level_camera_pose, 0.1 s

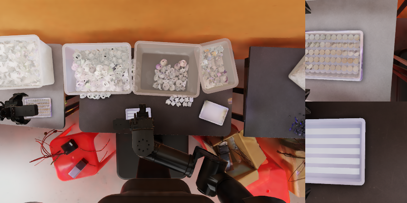R -34 949 -146, 1 100 0, -5 0 100, 107. L -596 902 -90, 0 100 1, 4 1 -100, 107. Camera 950, 1 100 -7, 100 -1 0
R492737214501600500495500600107 L351725228500600501504501400107

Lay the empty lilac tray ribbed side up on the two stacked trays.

R491738214500600501496499600102 L351723227501600500504500400107
